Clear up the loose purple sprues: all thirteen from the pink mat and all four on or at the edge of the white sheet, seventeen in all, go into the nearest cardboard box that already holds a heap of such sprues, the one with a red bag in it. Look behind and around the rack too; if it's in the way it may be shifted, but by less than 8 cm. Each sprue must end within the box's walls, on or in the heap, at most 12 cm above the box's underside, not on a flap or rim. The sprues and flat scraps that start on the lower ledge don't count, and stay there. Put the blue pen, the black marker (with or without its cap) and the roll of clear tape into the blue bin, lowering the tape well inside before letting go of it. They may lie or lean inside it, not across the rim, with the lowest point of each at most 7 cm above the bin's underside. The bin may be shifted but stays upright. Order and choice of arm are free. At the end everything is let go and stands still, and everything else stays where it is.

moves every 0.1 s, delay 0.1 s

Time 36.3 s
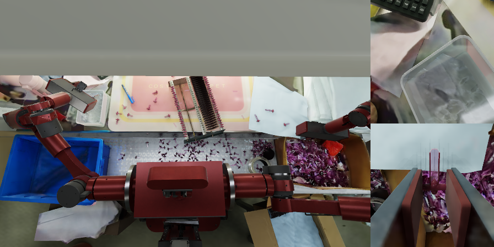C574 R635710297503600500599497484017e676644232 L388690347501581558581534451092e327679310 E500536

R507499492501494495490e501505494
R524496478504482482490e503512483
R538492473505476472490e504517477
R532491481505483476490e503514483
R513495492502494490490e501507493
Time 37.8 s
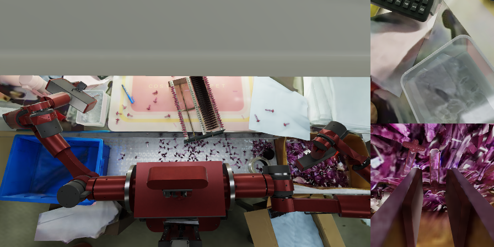C574 R657738267542588479583471547016e684664232 L388690347501581558581534452092e327679310 E500536

hold
hold
hold
R500499500500500500520
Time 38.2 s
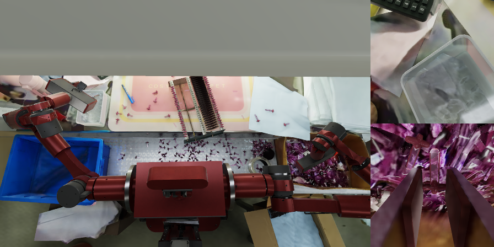C574 R658739266542588479583472548016e685665232 L388690347501581558581534452092e327679310 E500536

R500498501500500500520
R500499500500500500506
hold
hold
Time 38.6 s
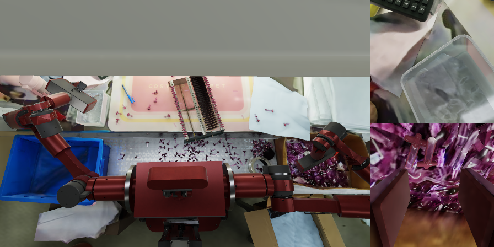C574 R658738267542588479583472547036e684663233 L388690347501581558581534452092e327679310 E500536

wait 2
R498489505498498501500e496486506
R489462518494495505500e486456518
R473436537490489509500e473429535
R453428552490483513500e462423552
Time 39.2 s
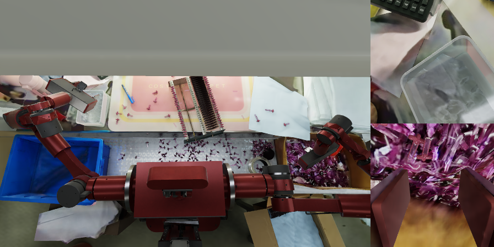C574 R652723274537589474580483557036e678650240 L388690347501581558581534451092e327679310 E500536

R441438553491482514500e459435556
R454463536494487510500e469461542
R481486514497495503500e487485518
R497497502
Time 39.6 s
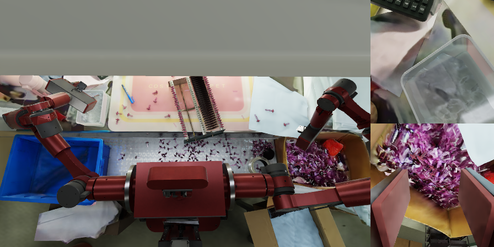C574 R633705291530592473569500573036e666630256 L387690346501581558581534452092e327679310 E500536

hold
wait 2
R493502513502497503500e500501506
R476507546507490511500e497502523
R458510579512483518500e494504541
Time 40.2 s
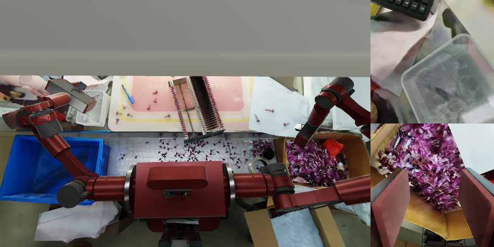C574 R630706295526593476565501576036e665630260 L387690347501581558581534452092e327679310 E500536

R447510595514481520500e492508550
R449508588513483518500e492511548
R466505557509489512500e496510530
R488502520503496504500e499505511
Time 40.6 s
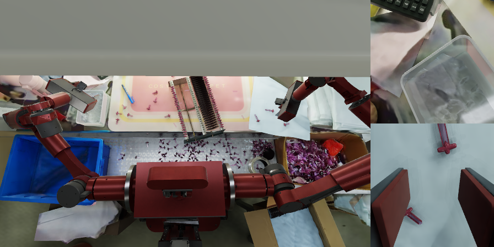C574 R608710333501600499542500591036e662633277 L387690346501581558581534452092e327679310 E500536

R498501503
hold
hold
hold
R501505498500500501492
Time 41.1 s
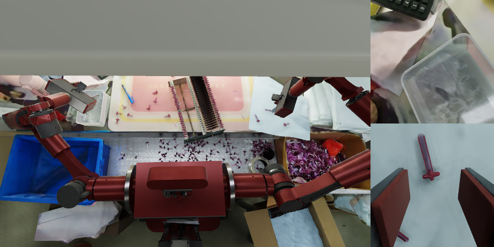C574 R607710334501600500541500591036e662634280 L387690346501581558581534452092e327679310 E500536

R502511497500500501492
R502508498
R501507498
R501510498
